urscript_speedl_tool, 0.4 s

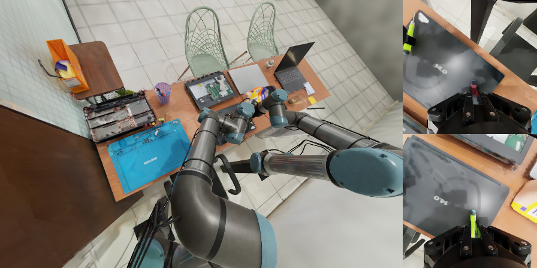R 524 781 375, 0 100 0, 57 0 82, 14. L 319 777 271, 0 100 0, -43 0 -90, 13. Camera 822, 21 94 28, 98 -22 0

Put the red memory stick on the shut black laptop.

speedl(in_tool([-0.001, -0.001, 0.002, 0.00, 0.00, 0.00]), a=5) # right
rq_move(255) # right
speedl(in_tool([0.000, 0.000, 0.001, 0.00, 0.00, 0.00]), a=5) # left
rq_move(255) # left
